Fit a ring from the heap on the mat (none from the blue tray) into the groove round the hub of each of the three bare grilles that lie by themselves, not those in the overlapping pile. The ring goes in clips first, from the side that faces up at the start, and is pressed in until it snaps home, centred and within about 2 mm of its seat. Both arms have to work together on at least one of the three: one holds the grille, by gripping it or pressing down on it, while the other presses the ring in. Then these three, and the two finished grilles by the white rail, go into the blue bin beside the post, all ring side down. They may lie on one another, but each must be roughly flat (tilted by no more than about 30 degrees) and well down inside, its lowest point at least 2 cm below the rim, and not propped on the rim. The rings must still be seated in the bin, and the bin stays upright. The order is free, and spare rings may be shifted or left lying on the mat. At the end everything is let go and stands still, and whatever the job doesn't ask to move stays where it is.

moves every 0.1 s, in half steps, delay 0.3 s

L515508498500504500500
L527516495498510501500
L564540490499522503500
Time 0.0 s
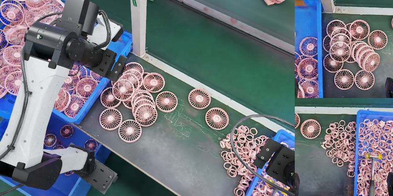C567 R578635267528588539585496448098 L469636333523588541587501451098

L593554484500534504500
L620568483500540504500
L627568487502542503500
L633570493502542503500
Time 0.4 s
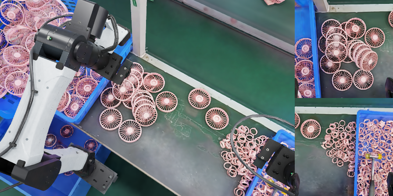C567 R578635267528588539585496448098 L478643331525590535580501441098

L634576495502542503500
L638574493503544501500
L638574490503546501500
L640572489503548501500
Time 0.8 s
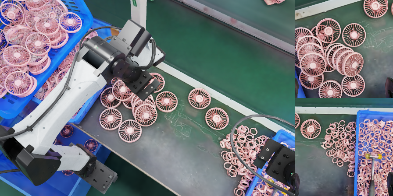C567 R578635267528588539585496448098 L499656327530592525563501422098

L639574487504550502500
L642570485503552501500
L650562486502552496500
L651556485501554495500
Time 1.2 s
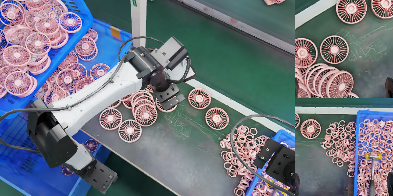C567 R578635267528588539585496448098 L520671325530594516542502409098

L651560480500554496500
L643568478498550497500
L634574474496544498500
L609572475497530499500
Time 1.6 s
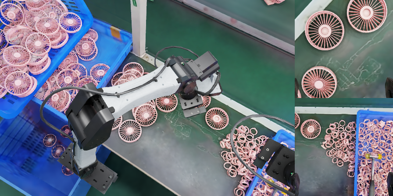C567 R578635267528588539585496448098 L543684323531595508517502402098

L590566479496518498500
L563546484498510497500
L547528489498506497500
L530510492
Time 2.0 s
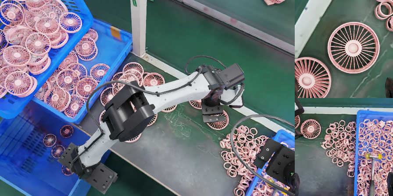C567 R578635267528588539585496448098 L562698320531595502500502400098

L522500494
L514498492
L509500492
L509502492
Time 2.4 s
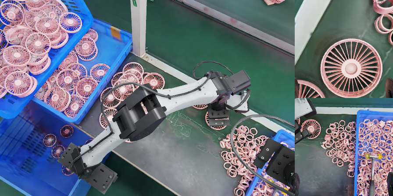C567 R578635267528588539585496448098 L567702320532595501499502400098

L509502492
L507502491
L502504492
L499502494
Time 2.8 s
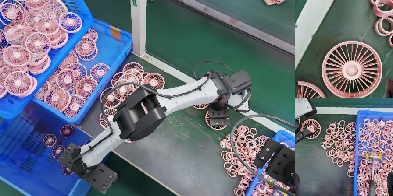C567 R578635267528588539585496448098 L568701320533595502498502400098

L498502497
hold
hold
hold
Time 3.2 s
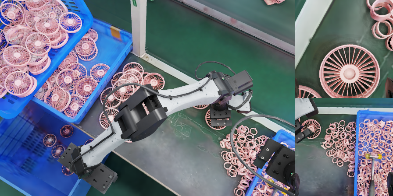C567 R578635267528588539585496448098 L568702319533595500498501400098

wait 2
L501516495
L501532490
L502550485
L499562482
L501556490
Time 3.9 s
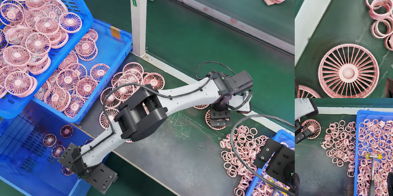C567 R578635267528588539585496448098 L568702318533595500497501400098

L503548498
L505530504
L503518505
L500510504
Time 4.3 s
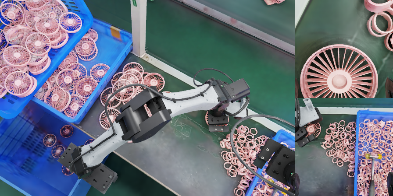C567 R578635267528588539585496448098 L568710315531595499496500400098

L497510502
L497512502
L494512501
L496508500
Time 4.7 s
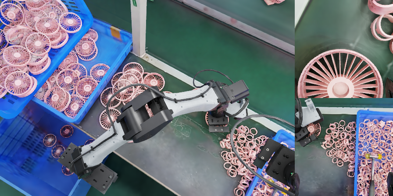C567 R578635267528588539585496448098 L569711316533595499496501400098

L497506502
hold
hold
hold
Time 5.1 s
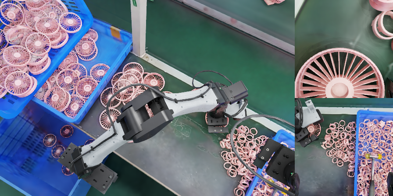C567 R578635267528588539585496448098 L568713316532595499497500400098

hold
L498500501500500500484
L498500501500500500484
L500498500500500500491
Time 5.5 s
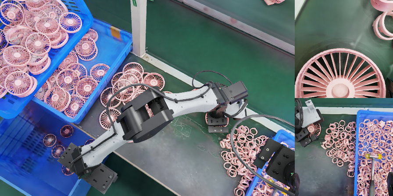C567 R578635267528588539585496448098 L568713316532595500497501400098

L500498500500500500494
L500498500500500500494
L500498500500500500494
R499514503498498501495 L495480499500500500504
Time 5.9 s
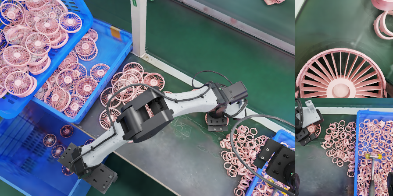C567 R578635267528588539585496448098 L568713316532595500497501400088

R499528505498498501495 L492462498
R497568511495496503482 L472434500
R495594515495494503485 L455406503
R493616520495490503475 L416384515
R498620529496488500483 L391374532503500494500
R503620533499488498475 L369388550504494491500
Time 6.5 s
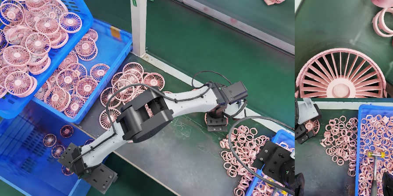C567 R577646267523591534586497449080 L565711315530595499498499400088

R506616538500488496484 L364408557502488492500
R508598537501490495482 L362434558501480495500
R510584536501490495490 L367448558500474496500
R511556531504492495491 L366456561501470495500
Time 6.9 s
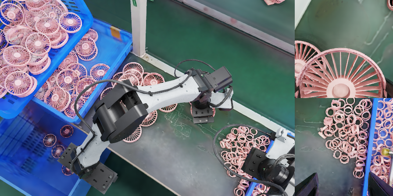C567 R575669269516594529589499454048 L545696322531595502505501400088

R510538522502494496500 L367456562501468495500
R507516517502496496500 L367454562502466492500
R503508510 L368454564503466494500
R499506503 L367456562503466494500
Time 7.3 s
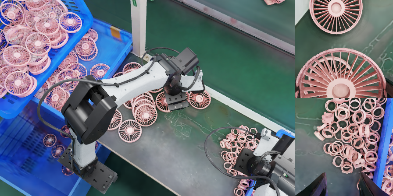C567 R575681272516594529590499457036 L521692333528596507524500403088

R497506499 L366458561503468494500
R496506498 L367462558501468495500
R496506498 L369462557501468495500
R496506498 L380464564501470495500
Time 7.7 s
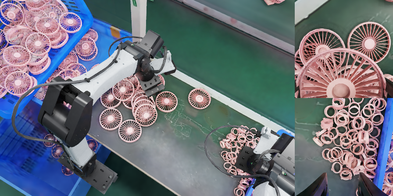C567 R576681274517594531590498457036 L497688346527595516547502412088

R496506498 L392462578504470495500
R498504497 L415466604506482494500
L430482618504492495500
L445498628
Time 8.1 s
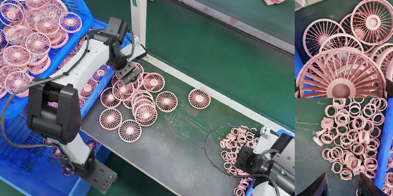C567 R576682274516594531591498458036 L474685357522595521566501425088

L456502630500504496500
L469498616500506496500
L478496597497506495500
L486492559497506495500
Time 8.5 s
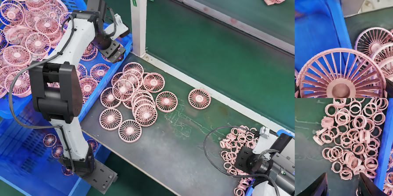C567 R576682274516594530591498458036 L462685380520595525572503430088

L493492535495506496500
L498494504494506494500
L502492496495506496500
L502494492497504495500
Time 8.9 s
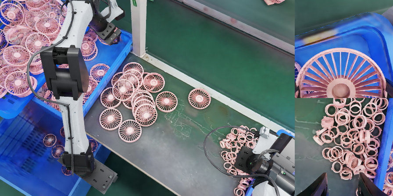C567 R576682274516594530591498458036 L458686395520594526572504430088

L502492496500504496500
L504490500500504496500
L504490500500504496500
L503492501
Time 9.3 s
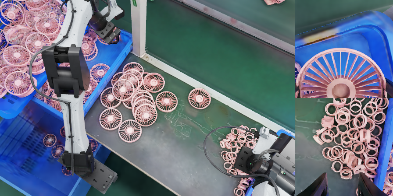C567 R576682273516594530591498458036 L458686395521595524571502430088

L501496502
hold
hold
hold
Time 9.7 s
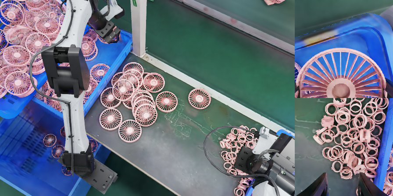C567 R576682273516594530591498458036 L458685395523594524570501429088

hold
hold
hold
hold
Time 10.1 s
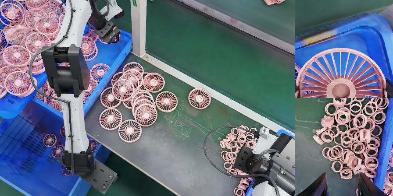C567 R576682273516594530591498458036 L458685395523594523570501429088

L501516502
L502532503
L504568507
L505598509
L506606515
L507604519
L504582519507500500500
L502562515509498499500
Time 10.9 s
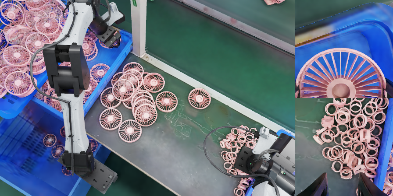C567 R576682273516594530591498458035 L458697394523595520570498429088

L501540513509498499500
L503530512506498499500
L504520507
L503516501
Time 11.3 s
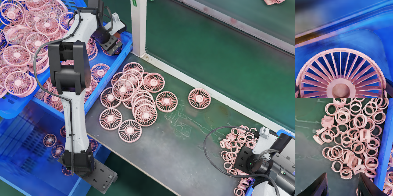C567 R576682273516594530591498458035 L458709395523595521570499429088

L504514495
L504512495
L505514492
L505514492
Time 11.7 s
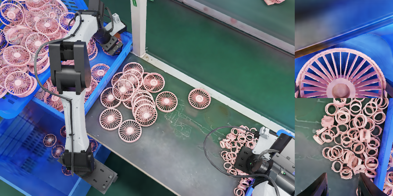C567 R576682273516594530591498458035 L458709397523594524570501429088

L503512494
L502504499
hold
hold
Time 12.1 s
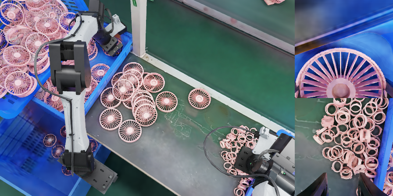C567 R576682273516594530591498458035 L458711396523595523570500429088

hold
R499502503499492498500 L500500500500500500514
R499504503496484498500 L500500500500500500507
R499510505489464497500 L500500500
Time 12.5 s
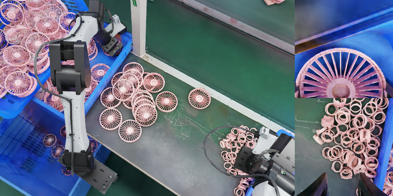C567 R576682273516594530591498458035 L458711396523594523571500429088

R498516508484446496500
R496514514480430493500 L500480496
R497510518482420492500 L498460492
R494508517482414492500 L494412482
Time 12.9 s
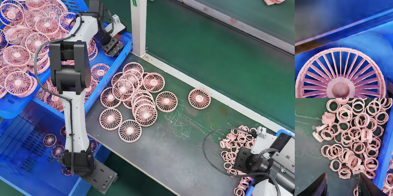C567 R575685273513596526595495470035 L458711397523594523571500429096

R491510517480410493500 L492364475
R489512513478410494500 L500334453507504500500
R491512512476410495500 L509318432510506501500
R493514509476410495500 L525352390510510501500
